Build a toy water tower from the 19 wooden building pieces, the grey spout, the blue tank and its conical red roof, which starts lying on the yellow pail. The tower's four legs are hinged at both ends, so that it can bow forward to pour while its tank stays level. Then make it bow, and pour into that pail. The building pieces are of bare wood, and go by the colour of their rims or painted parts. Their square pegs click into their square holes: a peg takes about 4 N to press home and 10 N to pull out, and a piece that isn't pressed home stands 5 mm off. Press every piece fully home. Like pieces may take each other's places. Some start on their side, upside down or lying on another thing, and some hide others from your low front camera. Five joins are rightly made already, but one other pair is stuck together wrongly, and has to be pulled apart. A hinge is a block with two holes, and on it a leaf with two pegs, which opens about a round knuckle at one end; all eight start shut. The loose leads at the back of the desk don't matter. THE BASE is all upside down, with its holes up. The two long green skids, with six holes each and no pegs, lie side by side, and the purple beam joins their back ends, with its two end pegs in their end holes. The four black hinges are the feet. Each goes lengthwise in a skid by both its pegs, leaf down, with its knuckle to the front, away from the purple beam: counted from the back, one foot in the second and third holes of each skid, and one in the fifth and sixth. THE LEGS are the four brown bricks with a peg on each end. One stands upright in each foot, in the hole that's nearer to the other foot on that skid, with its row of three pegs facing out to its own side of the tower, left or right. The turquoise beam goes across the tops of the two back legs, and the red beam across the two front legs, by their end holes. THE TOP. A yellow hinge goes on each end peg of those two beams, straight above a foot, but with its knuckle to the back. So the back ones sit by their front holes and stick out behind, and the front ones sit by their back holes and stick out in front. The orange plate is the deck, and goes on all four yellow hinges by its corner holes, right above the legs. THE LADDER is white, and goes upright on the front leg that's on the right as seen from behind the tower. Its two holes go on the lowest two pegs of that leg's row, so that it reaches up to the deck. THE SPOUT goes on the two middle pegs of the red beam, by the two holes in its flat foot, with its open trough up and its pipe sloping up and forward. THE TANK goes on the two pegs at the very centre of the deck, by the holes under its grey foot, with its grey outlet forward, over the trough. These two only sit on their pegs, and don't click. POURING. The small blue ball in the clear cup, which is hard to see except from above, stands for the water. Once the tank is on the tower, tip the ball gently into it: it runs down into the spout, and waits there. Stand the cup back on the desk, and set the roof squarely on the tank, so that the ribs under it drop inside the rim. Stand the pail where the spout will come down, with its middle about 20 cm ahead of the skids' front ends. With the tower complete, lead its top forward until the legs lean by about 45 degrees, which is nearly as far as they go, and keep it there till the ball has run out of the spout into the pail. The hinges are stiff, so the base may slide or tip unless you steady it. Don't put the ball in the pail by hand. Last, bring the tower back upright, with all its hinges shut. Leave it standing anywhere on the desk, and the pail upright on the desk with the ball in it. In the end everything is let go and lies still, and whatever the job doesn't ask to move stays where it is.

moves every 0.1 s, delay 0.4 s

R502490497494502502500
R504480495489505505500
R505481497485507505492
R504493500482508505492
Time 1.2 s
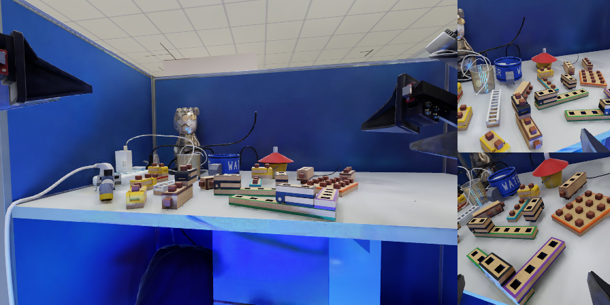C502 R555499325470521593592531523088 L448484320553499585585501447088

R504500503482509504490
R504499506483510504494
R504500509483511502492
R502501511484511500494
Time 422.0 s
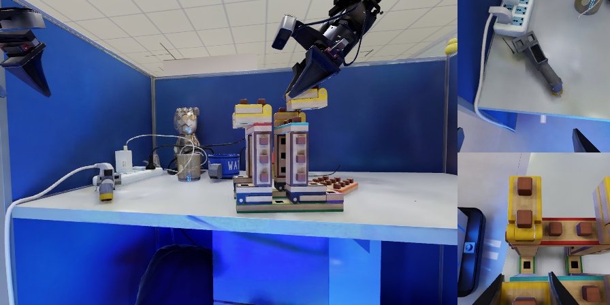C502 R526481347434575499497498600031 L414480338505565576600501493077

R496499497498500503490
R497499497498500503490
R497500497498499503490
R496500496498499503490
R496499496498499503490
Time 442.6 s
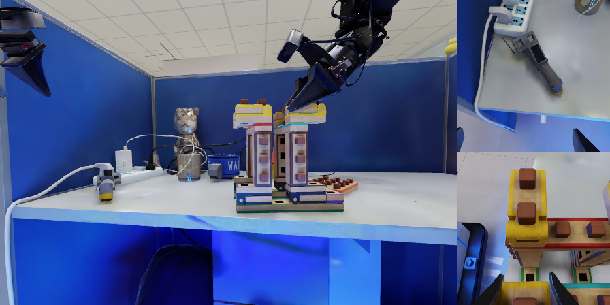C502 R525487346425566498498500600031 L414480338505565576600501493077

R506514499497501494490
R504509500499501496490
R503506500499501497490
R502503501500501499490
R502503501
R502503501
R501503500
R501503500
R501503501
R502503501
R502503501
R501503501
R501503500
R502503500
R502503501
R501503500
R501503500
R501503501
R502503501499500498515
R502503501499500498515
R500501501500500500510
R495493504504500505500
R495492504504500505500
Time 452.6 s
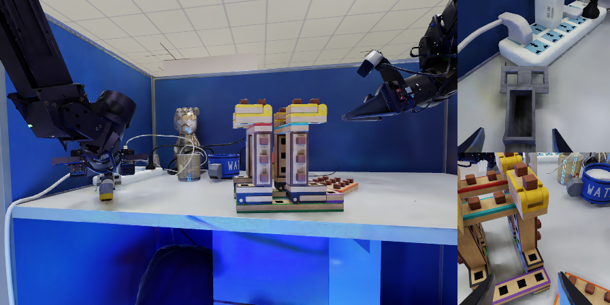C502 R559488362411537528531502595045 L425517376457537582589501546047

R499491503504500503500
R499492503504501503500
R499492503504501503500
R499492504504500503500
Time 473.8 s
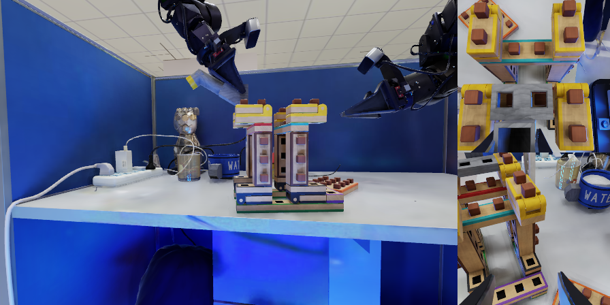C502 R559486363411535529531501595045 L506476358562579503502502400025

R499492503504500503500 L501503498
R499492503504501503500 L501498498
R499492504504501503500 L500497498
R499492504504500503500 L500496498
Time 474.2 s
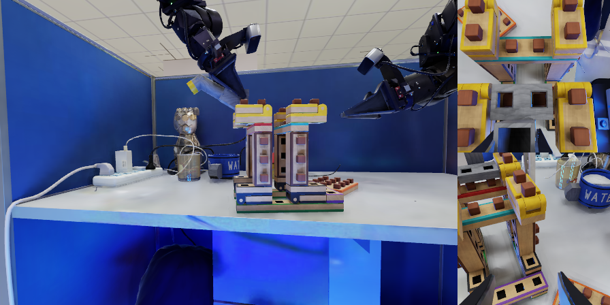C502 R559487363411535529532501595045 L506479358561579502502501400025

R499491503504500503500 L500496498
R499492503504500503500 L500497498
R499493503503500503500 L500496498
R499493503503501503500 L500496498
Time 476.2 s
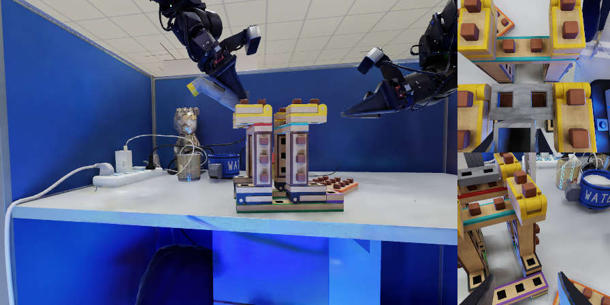C502 R559486363411535529531501595045 L507479357562578502502501400025

R499493503503501503500
R499493503504501503500
R499493503504500503500
R499491503504500503500
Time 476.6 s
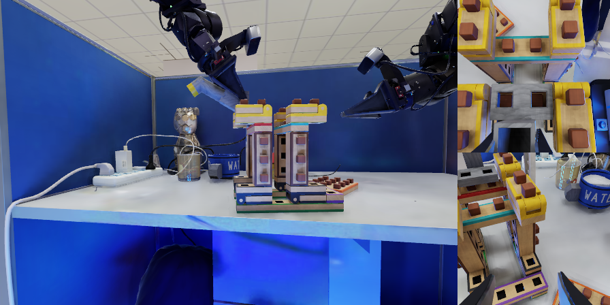C502 R559486363411535529532501595045 L507479357562578501502501400025

R499491503504500503500
R499492504504501503500
R499492504504501503500
R499493503504500503500 L500500501499499501490
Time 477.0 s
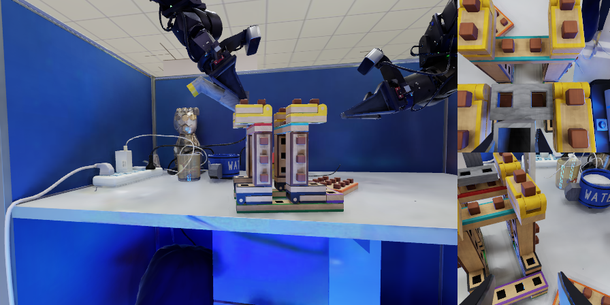C502 R559486363411535529532501595045 L507479357562578501502501400025

R499492503504500503500 L499500502
R499491503503500503500 L499503502
R499492503504500503500 L499507501
R499493503504500503500 L500507501
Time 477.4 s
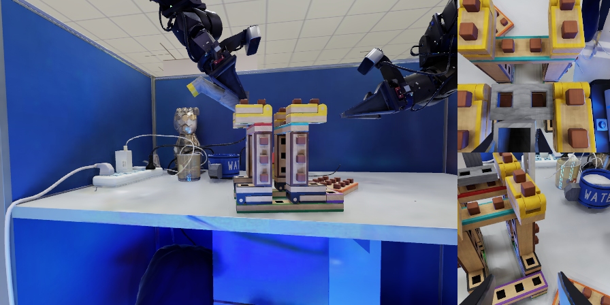C502 R559487363411535529532501595045 L507479357562578502502501400025

R499494503503501503500 L500507501
R499494503503501503500 L500507501
R499493503504500503500 L500507502
R499492503504500503500 L501504502
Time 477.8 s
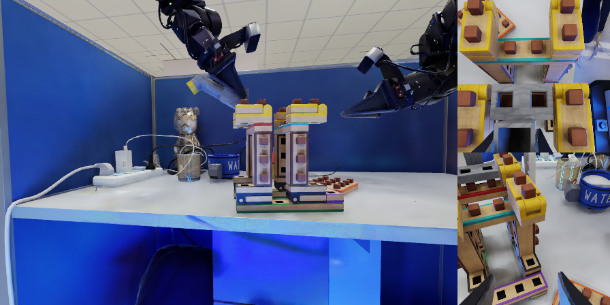C502 R559486363411535529531501595045 L506478358562578502502501400025

R499492503504500503500 L500502501
R499492504504501503500 L500502501
R499492504503501503500 L500502501
R499492503504500503500 L500502501
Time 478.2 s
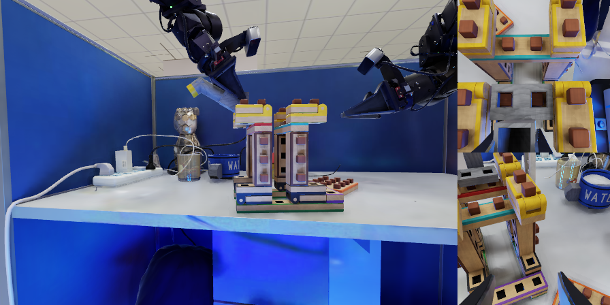C502 R559487363411535529531501595045 L506480358562578501502500400025

R499492503504500503500 L500502501
R499492503504500503500 L500502501
R499492504504501503500 L500502501
R499492504503501503500 L500502501
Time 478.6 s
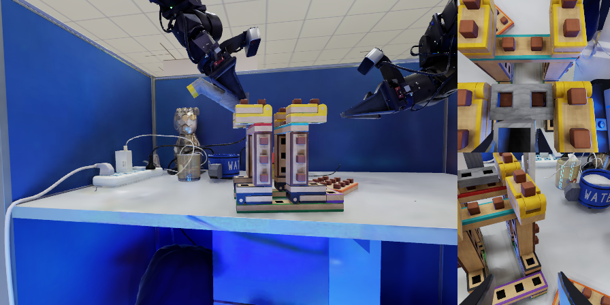C502 R559487363411535529532501595045 L506480358562578501502500400025

R499492503504500503500 L500502501
R499492503504500503500 L500502501
R499492503504500503500
R499492503503500503500
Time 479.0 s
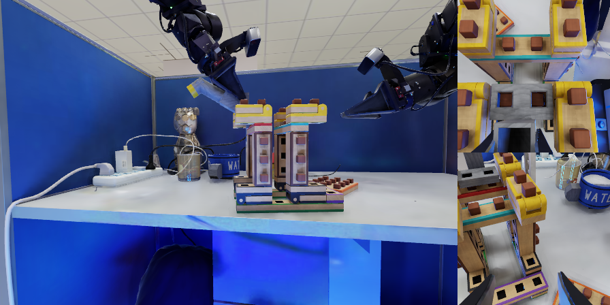C502 R559487363411535529532501595045 L506480358562578501502500400025

R499492503503500503500
R499493503503501503500
R499494504504501503500
R499494504504500503500
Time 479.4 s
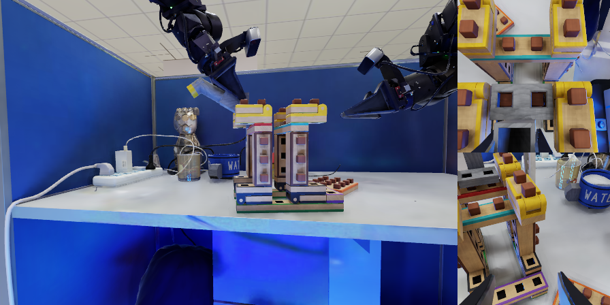C502 R559486363411535529532501595045 L506480358562578501502500400025

R499492503504500503500
R499492503504500503500
R499493503504501503500
R499492503503501503500
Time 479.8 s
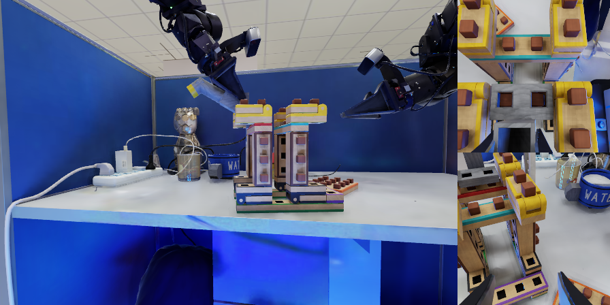C502 R559487363411535529532501595045 L506480358562578501502500400025

R499492503504500503500
R499491503504500503500
R499491503504500503500
R499492503504501503500
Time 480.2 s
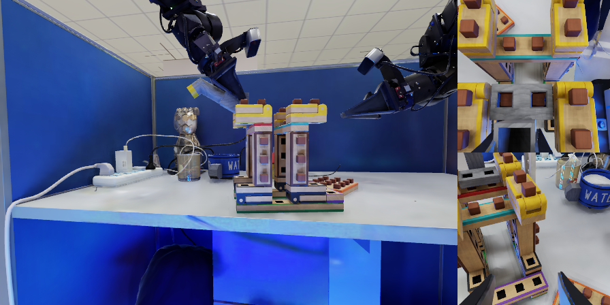C502 R559487363411535529532501595045 L507480358562578501502500400025

R499492503504501503500
R499492504504500503500
R499491504504500503500
R499492503503500503500
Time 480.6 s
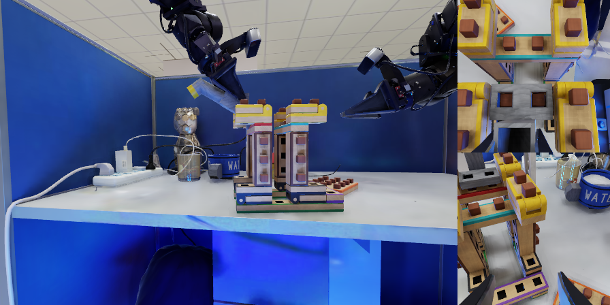C502 R559487363411535529531501595045 L507480358562579501502500400025

R499493503503501503500
R499493503503501503500
R499493503504500503500
R499492503504500503500
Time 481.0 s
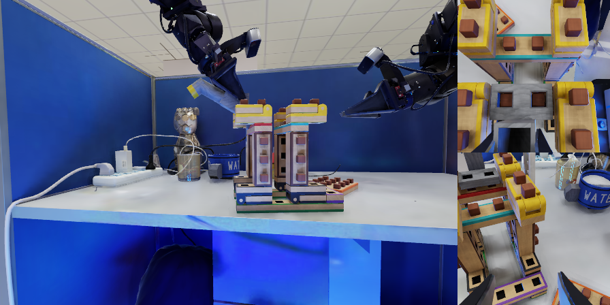C502 R559486363411535529532501595045 L507480358562579501502500400025

R499492503504500503500
R499492503504500503500
R499492503504500503500
R499493504503501503500
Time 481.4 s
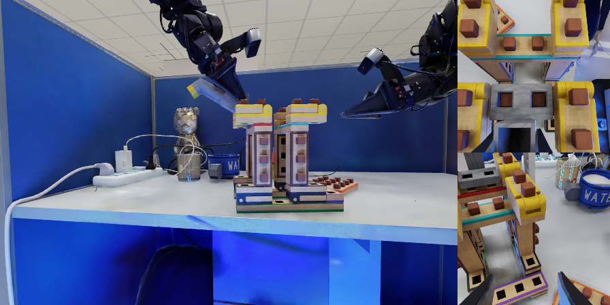C502 R559487363411535529532501595045 L507480358562579501502500400025

R499493504503501503500
R499493504504500503500 L500502500
R499493503504500503500 L500504499
R499493503503500503500 L500506500
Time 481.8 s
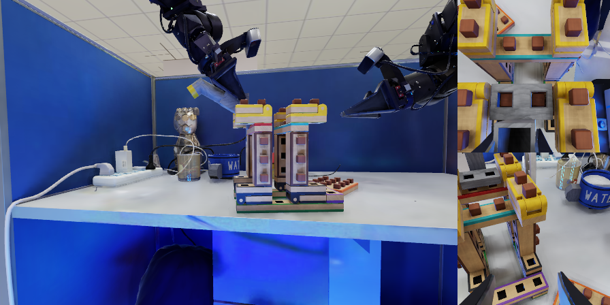C502 R559486363411535529531501595045 L507480358562579501502500400025

R499493503503501503500 L500503500
R499493503504501503500 L499503499
R499493503504500503500 L499505499
R499491503504500503500 L498506499499500502490
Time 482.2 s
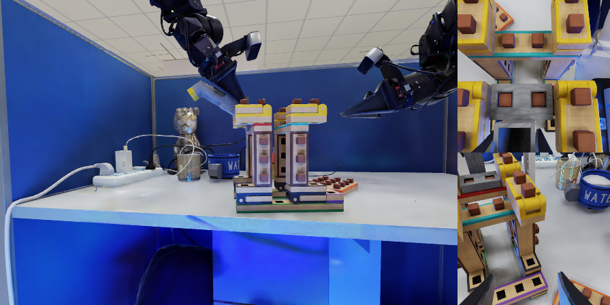C502 R559486363411535529532501595045 L507482358561579501502499400025

R499491503504500503500 L497508499498499503490
R499492503504500503500 L498505499499500502490
R499492503504501503500 L499502500500500501490
R499493504503501503500 L499502500
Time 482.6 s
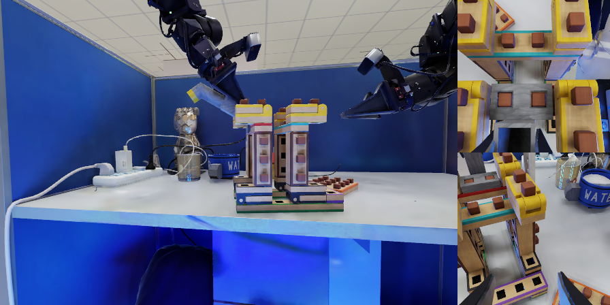C502 R559487363411535529532501595045 L507482358562578502502500400025

R499492504504500503500 L499503500
R499492503504500503500 L499503500
R499492503503500503500 L499503500
R499493503503500503500 L499503500
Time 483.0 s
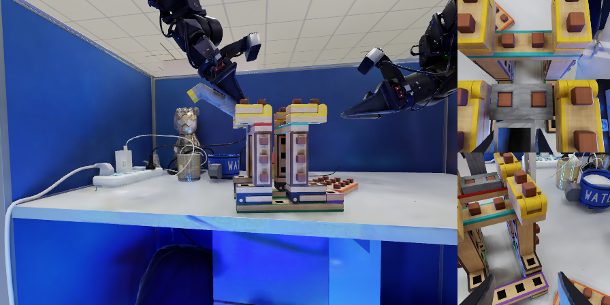C502 R559487363411535529532501595045 L507482358562578502502500400025

R499493503503501503500 L499503500
R499494503504501503500 L499503499
R499493503504500503500 L499503500
R499491503504500503500 L499503500
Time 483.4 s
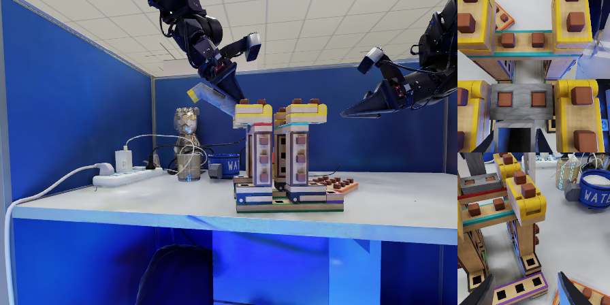C502 R559486363411535529531501595045 L507482358562578502502500400025

R499491503504500503500 L499502499
R499493504504501503500 L499502500
R499493504504501503500 L499503500
R499492503504500503500 L499502500
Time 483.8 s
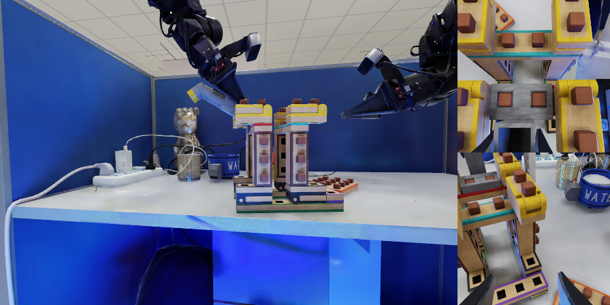C502 R559487363411535529532501595045 L507482358562579502502500400025

R499491503504500503500 L499502500
R499491503503500503500 L499503499
R499492503503500503500 L499503499
R499493503504501503500 L499503500
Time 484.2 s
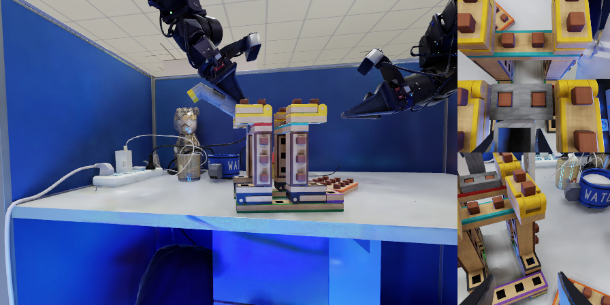C502 R559487363411535529532501595045 L507482358562579502502500400025

R499494503504501503500 L499502500
R499493504504500503500 L499502500
R499491504504500503500 L499502500
R499491503504500503500 L499502500
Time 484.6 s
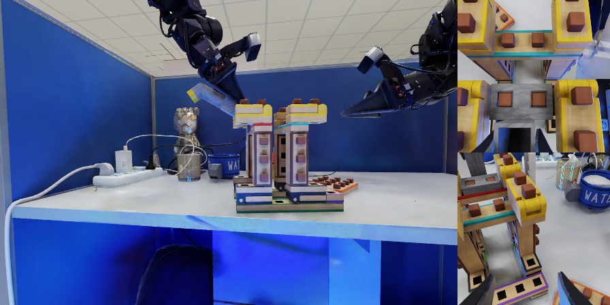C502 R559486363411535529531501595045 L507482358562578502502500400025

R499493503503500503500 L499502500
R499493503503501503500 L499503500
R499493503503501503500 L499502500
R499493503504500503500 L499502500
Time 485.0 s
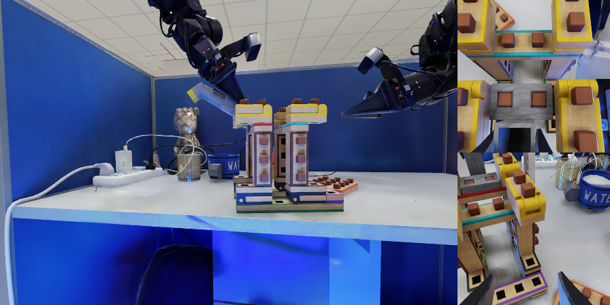C502 R559486363411535529532501595045 L507482358562579502502500400025

R499492503504500503500 L499502500
R499492503504500503500 L499502499
R499492504504501503500 L499502499
R499492504504501503500 L499502500
